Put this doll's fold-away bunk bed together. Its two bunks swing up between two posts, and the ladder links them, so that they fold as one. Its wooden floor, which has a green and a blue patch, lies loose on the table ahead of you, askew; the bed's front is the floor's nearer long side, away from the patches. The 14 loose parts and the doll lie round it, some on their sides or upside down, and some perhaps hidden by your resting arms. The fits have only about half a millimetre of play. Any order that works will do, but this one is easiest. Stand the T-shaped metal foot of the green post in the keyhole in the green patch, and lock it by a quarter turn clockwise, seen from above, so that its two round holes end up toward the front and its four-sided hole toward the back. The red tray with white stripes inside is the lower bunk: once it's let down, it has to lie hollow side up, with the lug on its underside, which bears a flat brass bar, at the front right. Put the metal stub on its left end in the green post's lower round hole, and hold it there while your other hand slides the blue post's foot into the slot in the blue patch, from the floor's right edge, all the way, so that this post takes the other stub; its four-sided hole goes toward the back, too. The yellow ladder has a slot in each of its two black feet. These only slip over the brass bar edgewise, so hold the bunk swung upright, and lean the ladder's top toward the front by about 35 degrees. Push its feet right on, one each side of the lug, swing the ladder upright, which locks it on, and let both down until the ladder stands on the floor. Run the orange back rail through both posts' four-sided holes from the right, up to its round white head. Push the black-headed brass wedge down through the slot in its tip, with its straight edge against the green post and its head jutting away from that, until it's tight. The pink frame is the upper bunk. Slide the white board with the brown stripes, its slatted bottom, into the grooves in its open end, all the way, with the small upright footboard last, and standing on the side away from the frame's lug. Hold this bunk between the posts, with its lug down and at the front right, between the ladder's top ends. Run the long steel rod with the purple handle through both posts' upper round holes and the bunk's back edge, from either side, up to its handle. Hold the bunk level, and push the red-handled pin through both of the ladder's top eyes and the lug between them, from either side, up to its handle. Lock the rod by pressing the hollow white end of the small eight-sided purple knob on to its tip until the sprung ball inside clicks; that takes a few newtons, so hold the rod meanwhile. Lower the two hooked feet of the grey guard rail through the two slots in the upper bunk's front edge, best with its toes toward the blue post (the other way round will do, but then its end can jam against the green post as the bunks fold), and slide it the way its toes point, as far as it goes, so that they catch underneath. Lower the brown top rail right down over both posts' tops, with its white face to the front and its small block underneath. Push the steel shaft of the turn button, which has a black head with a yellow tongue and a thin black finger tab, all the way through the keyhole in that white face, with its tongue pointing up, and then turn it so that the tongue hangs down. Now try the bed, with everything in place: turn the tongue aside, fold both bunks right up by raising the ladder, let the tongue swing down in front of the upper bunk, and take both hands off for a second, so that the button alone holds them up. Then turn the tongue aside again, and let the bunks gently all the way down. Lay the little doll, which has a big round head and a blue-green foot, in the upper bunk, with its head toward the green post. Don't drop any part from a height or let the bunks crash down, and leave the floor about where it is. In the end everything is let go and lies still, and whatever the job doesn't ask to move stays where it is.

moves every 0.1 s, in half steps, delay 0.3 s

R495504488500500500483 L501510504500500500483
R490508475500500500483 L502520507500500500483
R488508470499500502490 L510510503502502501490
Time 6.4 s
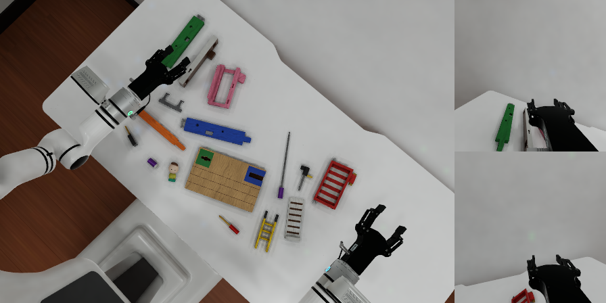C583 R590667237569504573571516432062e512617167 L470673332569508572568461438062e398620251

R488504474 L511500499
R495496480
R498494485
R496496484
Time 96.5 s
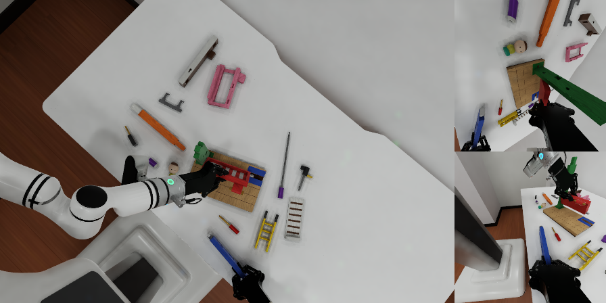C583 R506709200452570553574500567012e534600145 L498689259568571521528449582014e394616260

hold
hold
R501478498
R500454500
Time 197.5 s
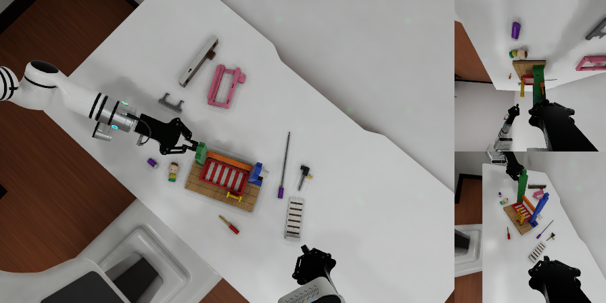C583 R543673219495587550579473556000e548554151 L481676275587539469533501594011e390596283

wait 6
L500506500499502502490
L502510501
L502512499
L502514499498500501490
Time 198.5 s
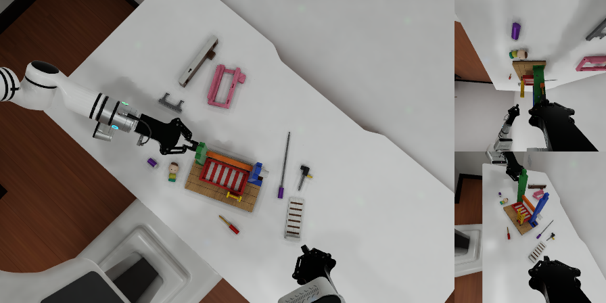C583 R543673219495587550579473556000e548554151 L481677275587539469533501594011e391597282

L502514499
L502514499
L498510499
L496508499499500504490
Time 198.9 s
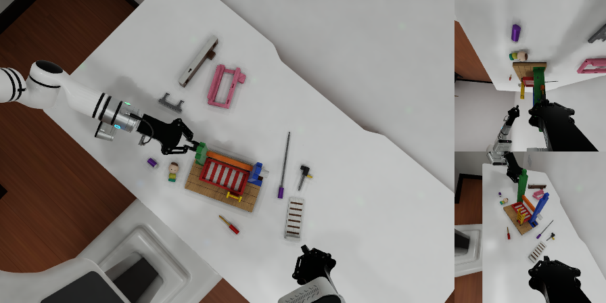C583 R543673219495587550579473556000e548554151 L482679275586539468534503594011e393598281

L496512501
L494514500503500505490
L494514500
L491514502
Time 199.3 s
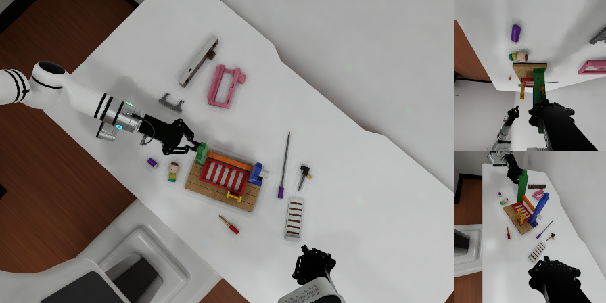C583 R543673219495587550579473556000e548554151 L482680275586539468534504594011e394600281

L491514502
L491514502
L491514502
L491514502
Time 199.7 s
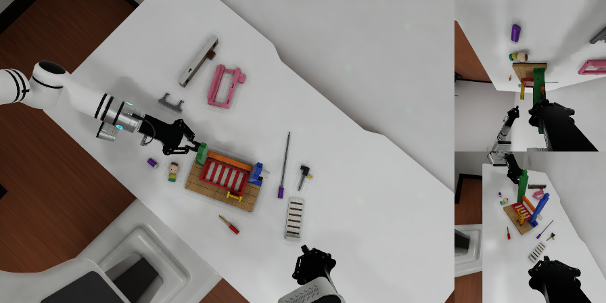C583 R543673219495587550579473556000e548554151 L482680275586540468534503594011e394599281

L491514502
L491514502
L491514502
L491514502
L491514502
L491514502
L491514502
L491514502
L491514502
L491514502
L491514502
L491514502
L491514502
L489514501
L487516503
L487516503
L487518503
L487518503503500505490
L487516503503500505490
L487516503502500507490
L487516503502500507490
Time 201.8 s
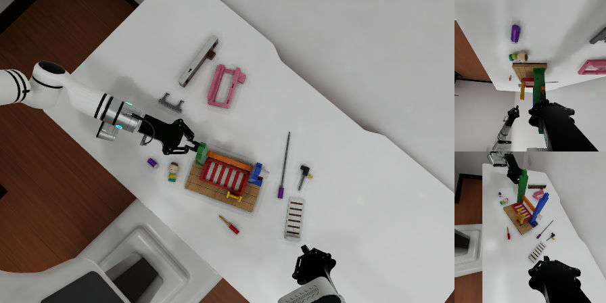C583 R543673219495587550579473556000e548554151 L482680275586539468534503594011e394600281

L489516501
L491516502
L489516501
L489514501
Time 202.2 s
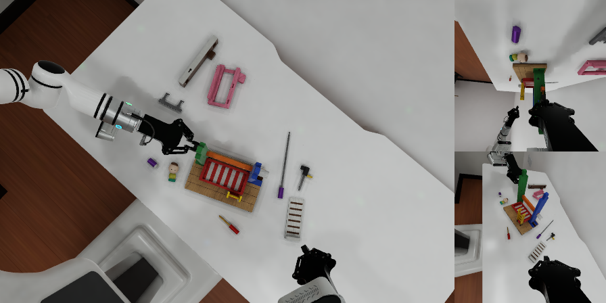C583 R543673219495587550579473556000e548554151 L482680275586540468534504594011e394599281

L491514502
L491514502
L489514501
L489514501
L491514502
L491514502
L491514502
L489514501
L491514502
L496508501501500502490
L500500500500502500490
L500500500500502500514
L498502499500500500507
hold
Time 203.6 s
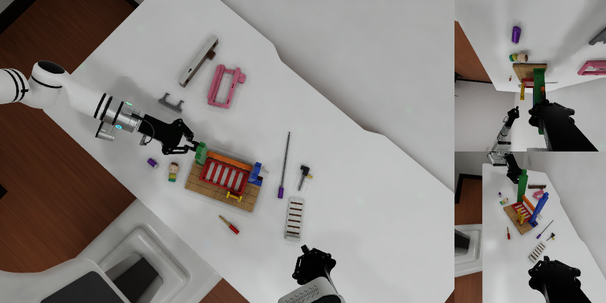C583 R543673219495587550579473556000e548554151 L482680275586540468534504594011e394599281

L504496501
L504496501
L504494501
L504494501
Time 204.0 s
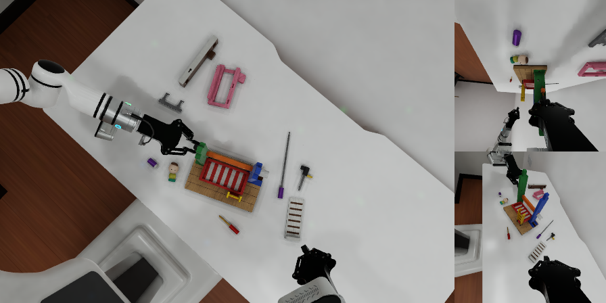C583 R543673219495587550579473556000e548554151 L481681275585541467534504594017e394599281

L483488510500500500505
L462480519502500501505
L450482532512502501500
L450486538522504502500
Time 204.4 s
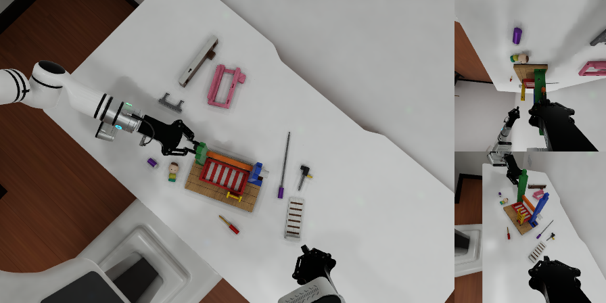C583 R543673219495587550579473556000e548554151 L481680275585540467534504594018e394599281

L470496542530504504500
L490504537534506505500
L502508532536508506500
L508510531536508506500
